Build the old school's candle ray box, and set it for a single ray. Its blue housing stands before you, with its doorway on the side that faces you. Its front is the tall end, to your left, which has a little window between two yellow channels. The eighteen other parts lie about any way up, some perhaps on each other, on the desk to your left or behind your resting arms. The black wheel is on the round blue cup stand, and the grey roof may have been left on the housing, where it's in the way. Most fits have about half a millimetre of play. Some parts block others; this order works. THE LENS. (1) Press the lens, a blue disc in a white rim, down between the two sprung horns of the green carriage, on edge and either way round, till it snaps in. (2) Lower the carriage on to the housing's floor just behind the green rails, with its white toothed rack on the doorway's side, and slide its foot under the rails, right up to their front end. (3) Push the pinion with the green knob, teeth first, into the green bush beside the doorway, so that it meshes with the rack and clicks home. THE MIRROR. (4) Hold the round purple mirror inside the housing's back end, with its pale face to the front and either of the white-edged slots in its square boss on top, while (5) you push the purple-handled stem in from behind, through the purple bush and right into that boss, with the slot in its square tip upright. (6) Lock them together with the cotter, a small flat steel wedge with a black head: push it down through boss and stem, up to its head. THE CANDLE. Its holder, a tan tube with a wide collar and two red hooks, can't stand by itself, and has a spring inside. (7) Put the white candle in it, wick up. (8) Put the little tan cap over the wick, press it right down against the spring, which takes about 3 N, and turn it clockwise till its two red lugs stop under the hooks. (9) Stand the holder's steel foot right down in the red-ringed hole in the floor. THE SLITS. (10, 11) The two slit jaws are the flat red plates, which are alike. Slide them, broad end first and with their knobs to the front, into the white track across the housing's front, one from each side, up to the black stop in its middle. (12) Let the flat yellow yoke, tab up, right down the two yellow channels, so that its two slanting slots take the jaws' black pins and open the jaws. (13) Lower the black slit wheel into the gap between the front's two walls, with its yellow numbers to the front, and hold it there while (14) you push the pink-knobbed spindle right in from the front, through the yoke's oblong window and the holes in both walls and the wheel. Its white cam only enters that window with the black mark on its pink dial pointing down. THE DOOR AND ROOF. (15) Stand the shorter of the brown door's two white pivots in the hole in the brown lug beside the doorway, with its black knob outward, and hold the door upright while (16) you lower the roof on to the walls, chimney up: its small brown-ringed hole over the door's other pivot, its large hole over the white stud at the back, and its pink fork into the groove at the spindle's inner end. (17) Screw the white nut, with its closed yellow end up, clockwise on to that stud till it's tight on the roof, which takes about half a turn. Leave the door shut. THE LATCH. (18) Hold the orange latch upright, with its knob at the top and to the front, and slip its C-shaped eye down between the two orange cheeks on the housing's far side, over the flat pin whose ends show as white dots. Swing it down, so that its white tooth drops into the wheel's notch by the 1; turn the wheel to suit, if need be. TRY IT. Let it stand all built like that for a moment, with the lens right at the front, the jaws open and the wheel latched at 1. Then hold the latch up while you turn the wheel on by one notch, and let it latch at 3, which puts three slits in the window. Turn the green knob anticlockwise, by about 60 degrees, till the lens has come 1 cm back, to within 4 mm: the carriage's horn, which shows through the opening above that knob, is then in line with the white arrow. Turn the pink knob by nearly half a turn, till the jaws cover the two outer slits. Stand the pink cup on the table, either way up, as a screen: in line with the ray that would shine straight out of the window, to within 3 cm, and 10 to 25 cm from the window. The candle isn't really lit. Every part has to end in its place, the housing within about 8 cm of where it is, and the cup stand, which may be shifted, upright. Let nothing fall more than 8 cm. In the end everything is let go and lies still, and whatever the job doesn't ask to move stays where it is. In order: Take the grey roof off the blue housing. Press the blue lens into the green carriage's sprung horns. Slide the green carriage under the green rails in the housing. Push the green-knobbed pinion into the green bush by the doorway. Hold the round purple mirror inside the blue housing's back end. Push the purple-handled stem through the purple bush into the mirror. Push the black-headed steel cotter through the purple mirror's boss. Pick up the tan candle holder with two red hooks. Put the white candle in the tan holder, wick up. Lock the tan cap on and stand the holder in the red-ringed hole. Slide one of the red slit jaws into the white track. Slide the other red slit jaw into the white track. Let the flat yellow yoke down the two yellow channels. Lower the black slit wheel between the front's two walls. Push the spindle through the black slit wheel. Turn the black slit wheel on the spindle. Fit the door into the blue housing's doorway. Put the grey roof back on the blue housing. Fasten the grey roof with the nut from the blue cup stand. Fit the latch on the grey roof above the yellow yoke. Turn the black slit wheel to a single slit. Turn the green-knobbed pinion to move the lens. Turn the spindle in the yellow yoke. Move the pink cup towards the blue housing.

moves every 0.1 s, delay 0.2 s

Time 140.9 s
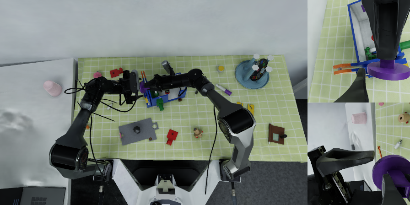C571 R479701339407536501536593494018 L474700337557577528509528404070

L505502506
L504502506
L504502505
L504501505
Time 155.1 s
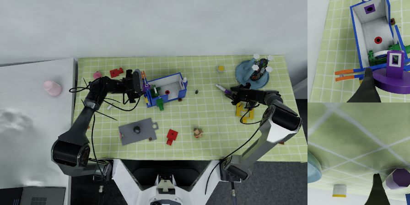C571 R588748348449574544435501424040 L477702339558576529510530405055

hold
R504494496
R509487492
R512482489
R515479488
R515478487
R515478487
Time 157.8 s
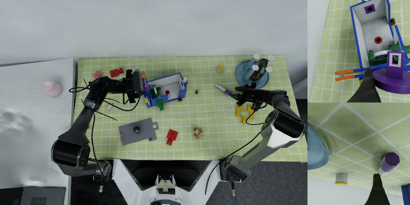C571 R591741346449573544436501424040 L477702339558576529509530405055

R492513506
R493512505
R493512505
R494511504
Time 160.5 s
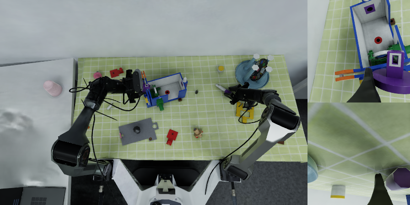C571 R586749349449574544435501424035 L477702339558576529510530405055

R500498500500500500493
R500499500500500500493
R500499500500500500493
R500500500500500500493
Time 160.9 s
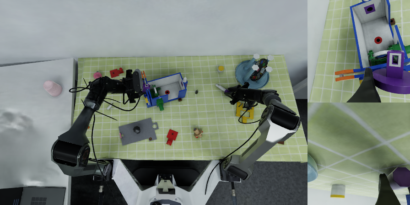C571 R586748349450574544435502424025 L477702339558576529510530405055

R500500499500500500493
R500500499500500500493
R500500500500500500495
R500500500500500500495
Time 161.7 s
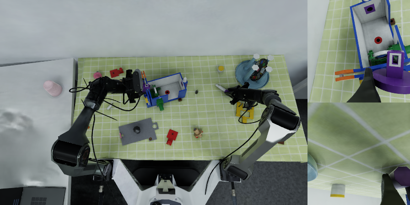C571 R586748349450574544435502424019 L477702339558576529510530405055

R500490500 L510502505497500503490
R500481499 L520505511493500507490
R498472501501498500500 L530506516492498510490
R495467502502496500500 L534506518492496512490
R496471503502496500500 L527505514494496511490
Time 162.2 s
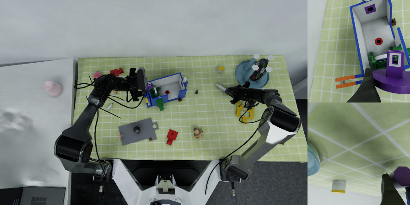C571 R586745349450574545435502424019 L482703342555579527508527404055

R493472505505492498500 L527503514497494511490
R490471507507489496500 L529501515500492512490
R490473508507488496500 L528500514501492510490
R488475508509486495500 L530499514503490511490
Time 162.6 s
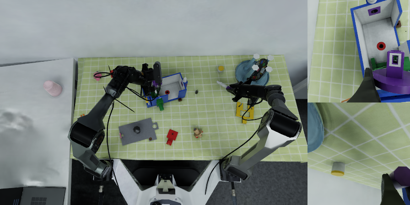C571 R585736350449573544439505421019 L493706346542587524509522403055

R487476508510484494500 L532499514504488511490
R489481506509487495500 L526497511504489509490
R488481507510485494500 L523502509506488508490
R487480508511483494500 L522507509507486508490
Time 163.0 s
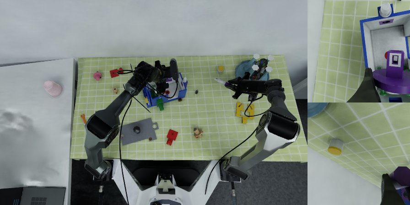C571 R581729352446572543451515414019 L505707350529591530515526405055

R485479509513481493500 L517516507507488506490
R484478509514480493500 L510523505505492504490
R484481510515480494500 L503522505504495502490
R485483512516480494500 L500518506503497500490
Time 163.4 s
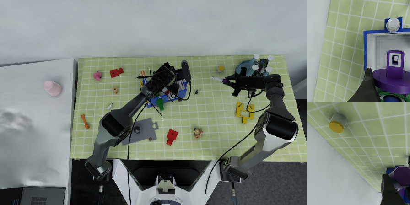C571 R577723354443571541468527409019 L512712351517591538524533409055

R487488515516481495500 L500516506
R488493518516482496500 L501514505
R489503521517482498500 L500508505
R490509523517482500500 L500503504
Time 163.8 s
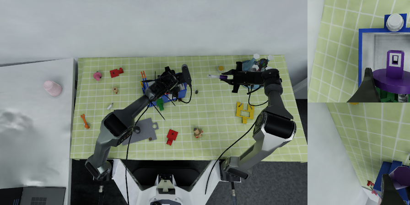C571 R572719358439569540490544411019 L512720352515591539527534410055

R487516521516481502500 L500498504
R484520519516481503500 L500497504
R475523512515480505500 L500496504
R470524508513481506500 L499496504
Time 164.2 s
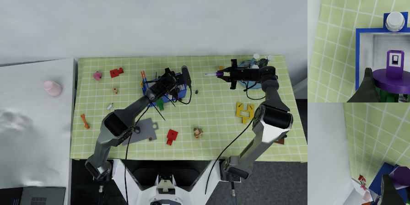C571 R569723364432562538507558419019 L513722352515591539527534410055

R477515504509486505500 L499497503
R477508501507491504500 L500497502
R477503499506493504500 L500498502
R477503497505494504500 L499498501
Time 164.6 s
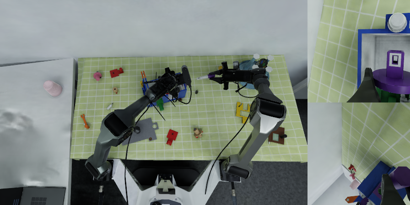C571 R560731366422555531519567428019 L513722352515590540527535410055

R482504496503496503500
R484504496501497502500
R487502496
R488501497
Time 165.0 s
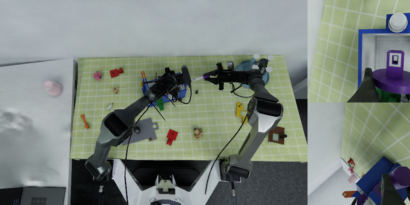C571 R554731365419551529521571432019 L513722353515590540527536411055

R490501498501500501500
R491499499
R492498500
R491497500
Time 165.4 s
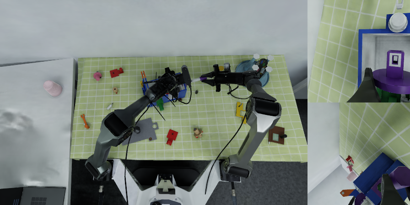C571 R550733363418551527520570432019 L513722353515590540527536411055

R493497500
R496498501
R498498502
R499498502
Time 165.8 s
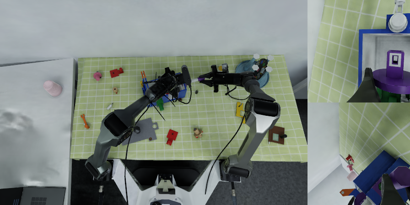C571 R548732362418550527520570432019 L513722353515590541527536411055

R499498502
R499498502
R500498502
hold
hold
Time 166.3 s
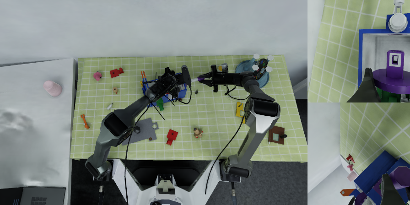C571 R547732363418550528520571432019 L513722353515590541527536411055

hold
R496500499 L501506501
R493500497500500501500 L502511502501501499490
R490501495 L501516502
R488502494499500501500 L500520501
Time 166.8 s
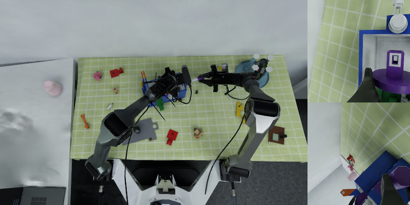C571 R547732363418550529520571433019 L513722353516590541527536411055

R489501496 L500520500
R491500497 L500521500
R494500498 L499523500
R497500498 L499523500
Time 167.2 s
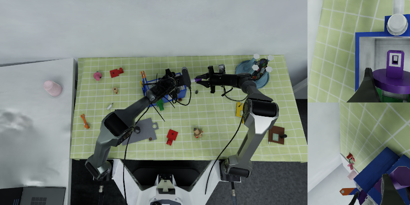C571 R543732361418549528520571432019 L514726353517589542526537411055

R498500498 L499520500
R498500498499499501500 L499514500
R497500497 L499510500
R494500497 L498508499
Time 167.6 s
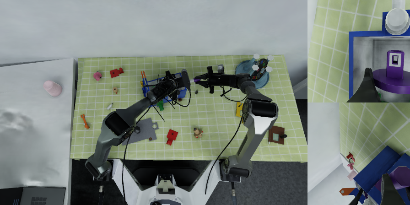C571 R542732361418550528520571432019 L514730353517589542526537411055

R491500496 L498508499
R490501496 L498508499
R488500495 L498507499
R492500497 L499507499
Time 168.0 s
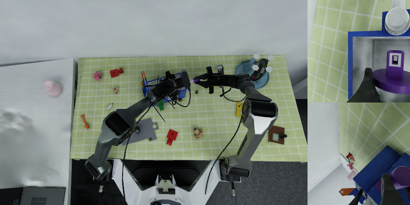C571 R541732361418550528520571432019 L514731353517589542526537411055

R496499498 L499505500
L499503500
hold
hold
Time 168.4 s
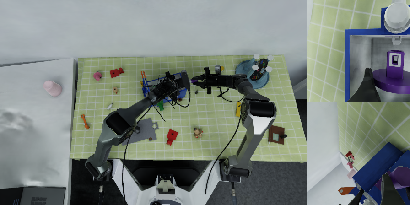C571 R539732360417549527520571432019 L513732353516590541526536411055

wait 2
R498500499
R496500498 L500500500
R495500498
R494500498
R494500498
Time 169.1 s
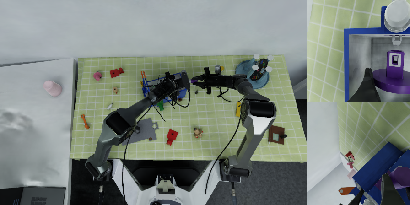C571 R538732360417549528519571432020 L513733353516590541526536411055

R494500498
R494500498
R494500498
R494500498
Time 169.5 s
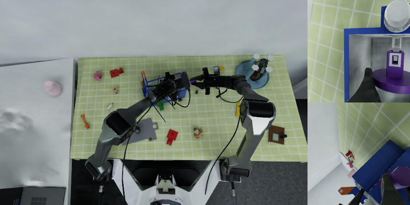C571 R537732359417549527519571432020 L513733353516590541526536411055

R494500498
R496500498
R497500499
hold
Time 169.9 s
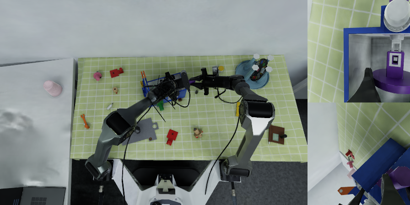C571 R535732359417549528519570432020 L513733353516590541526536411055

hold
R497500499 L501500499
R495500498
R494500498 L502500500
R494500498
R495500497
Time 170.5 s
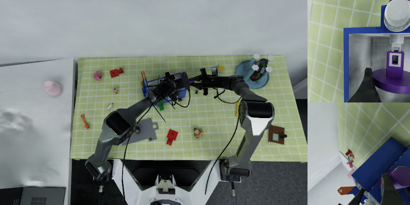C571 R534732359417549528519571432020 L513733353516590541527536411055

R494500497
R496500498
R497500498
R498500498
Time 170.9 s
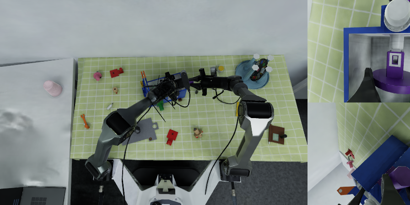C571 R533732358418549528519571432020 L513733353516590541527536411055

R498500499
R498500498
R498499498
R498500498
R498500499
R498499499
R498499499
R498500499
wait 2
R499500499
R500500500 L500499501
R500500500500500500514 L500499500500500500514
R500500500500500500512 L500500500500500500506
R501500501500500500506
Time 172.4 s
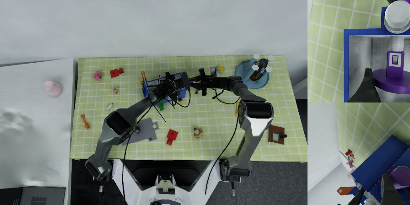C571 R532732358418549528519571432022 L513733353516590541527536411057

R506501504
R508502504
R506502504
R506501504
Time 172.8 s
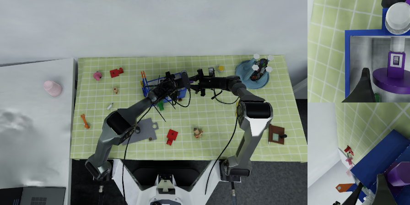C571 R530732357417549526520571432031 L514733353516589542527537411061

R508500502 L500497498
R510498500 L499493497
R513495498 L498486495
R514493496 L497481495
R511494495 L498483495
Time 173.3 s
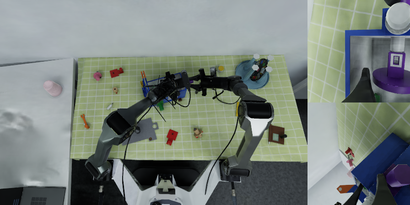C571 R533731358417549527520571432031 L513732353516589542527537411061

R509495494 L499484495
R508497494 L499486494
R507497494 L500487494
R507497494 L501487494
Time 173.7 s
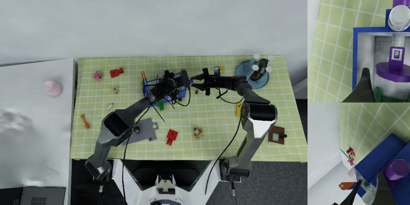C571 R536729357417549528520572433031 L512728353516589542528537411061

R507497494 L501488494
R507497494 L501488493
R506498495 L501489494
R504500496 L502492494
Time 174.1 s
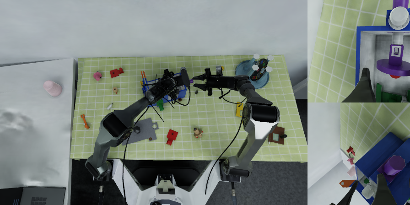C571 R539728356417549528520572433031 L512724352516589542528537411061

R502501496 L502495495
R501501497 L502496495
R500501497 L502497496
R500501497 L502497496
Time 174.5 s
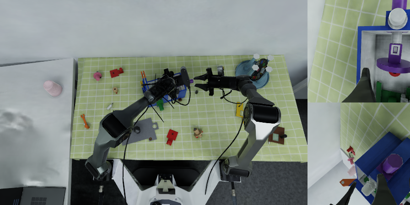C571 R540727356417549528520572433031 L512723352516589542528537411061

R500501497 L502497496
R500501497 L501498498
hold
hold
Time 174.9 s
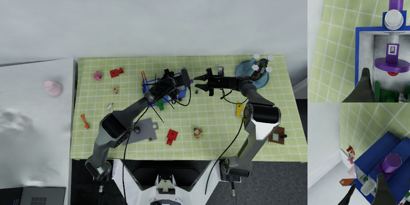C571 R540727355417549527520571433031 L512722351516589542527537411061

hold
hold
R502499498494502498500
R504498496489504497500
R507497495484507496500
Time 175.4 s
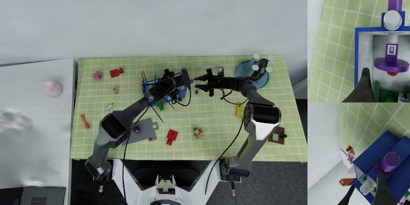C571 R540727355417549527520570432031 L512722351516590542527537411061

R508497497482509495500
R510499499481511494500
R510500501481513494500
R510504502482514494500
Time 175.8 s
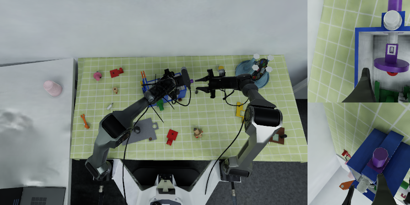C571 R542727351420556522516555418031 L512722351516590542527537411061

R510506503482514494500
R510509502483514493500
R511511501483514493500
R512512501484513493500
